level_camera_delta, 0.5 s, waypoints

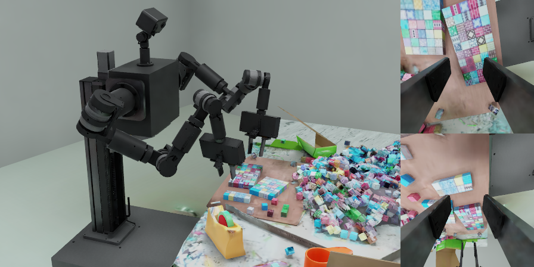R 100 747 1612, 18 95 27, -84 0 54, 44. L 228 746 1819, -13 97 -20, -83 0 55, 44. Base. Head 0 32. Camera 853, 0 34 94, 100 0 0

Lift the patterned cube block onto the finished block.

R500500500500500500501 L500500500500500500499 B525500500
